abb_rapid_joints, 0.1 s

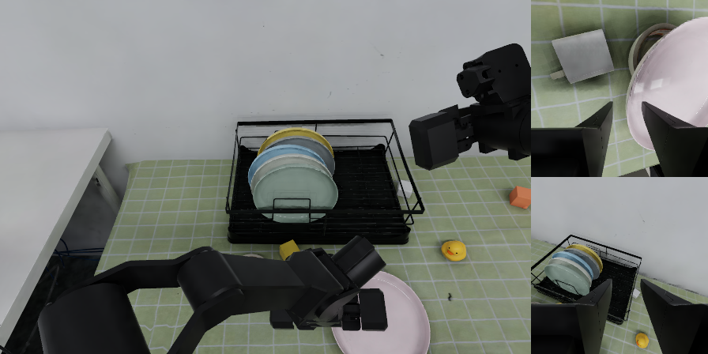R joints 15 70 64 -27 5 -5, 370 -213 365, 83 13 -55, 24 -96 13, 33. L joints -59 119 66 -21 0 -51, 213 -51 45, 15 -23 -96, -14 -97 21, 33. Camera 9 50 672, 66 0 -75, -5 -100 -5
T_ROB_R: MoveAbsJ [14.9,70.0,64.0,-27.4,4.9,-5.4], vmax, fine, tool0;
T_ROB_R: g_MoveTo 33.2;
T_ROB_L: MoveAbsJ [-58.6,118.5,65.7,-21.0,-0.4,-51.5], vmax, fine, tool0;
T_ROB_L: g_MoveTo 33.0;

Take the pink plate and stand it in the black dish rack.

T_ROB_R: g_MoveTo 32.6;
T_ROB_L: MoveAbsJ [-58.5,119.1,65.7,-20.2,-0.4,-51.7], vmax, fine, tool0;
T_ROB_L: g_MoveTo 32.5;
